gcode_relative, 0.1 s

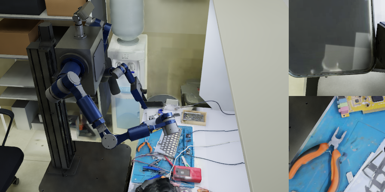R 383 -184 126, -30 57 -76, 88 47 0, 75. L 317 202 16, 41 5 -91, 12 -99 0, 72. Camera 491 -1561 1288, -8 82 -56, 100 10 0

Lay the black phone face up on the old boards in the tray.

T1 G91 G1 X0.0 Y0.0 Z0.0 A0.0 B0.0 C0.0 S74.6
T2 G91 G1 X0.0 Y0.0 Z0.0 A0.0 B0.0 C0.0 S30.8
